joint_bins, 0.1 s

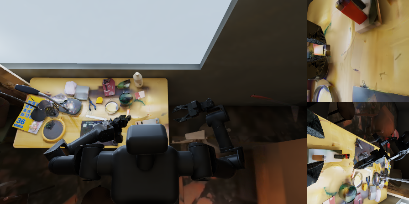R joints 6 -45 2 -109 -13 3 86, 300 -174 247, -14 84 -52, 99 16 0, 47. L joints 0 57 -44 -123 -100 -20 -46, 343 164 89, 55 -19 -82, 9 98 -16, 21. Camera 7 -22 1380, 33 -1 -94, 0 -100 1

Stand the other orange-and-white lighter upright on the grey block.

128 128 128 128 128 128 128 128 124 121 132 125 145 127 113 27
